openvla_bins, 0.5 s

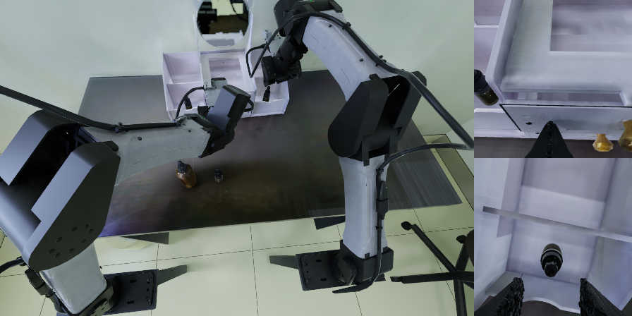R 112 -248 628, -16 13 98, 94 -27 19, 41. L -67 -156 597, -18 -53 83, 98 -12 13, 0. Camera 568, 4 -44 -90

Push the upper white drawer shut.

128 128 128 128 128 128 115 128 128 128 127 129 128 1
